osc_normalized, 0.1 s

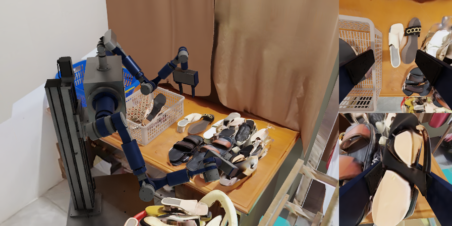R 595 -290 135, 54 55 -64, 61 -78 -15, 54. L 477 269 234, 13 7 -99, 77 -64 6, 78. Camera 113 -1492 1312, 12 82 -56, 99 -14 0

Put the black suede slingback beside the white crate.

[-0.001, -0.001, 0.045, 0.010, -0.003, -0.015, 0.69, 0.000, 0.000, 0.000, 0.000, 0.000, 0.000, -0.80]
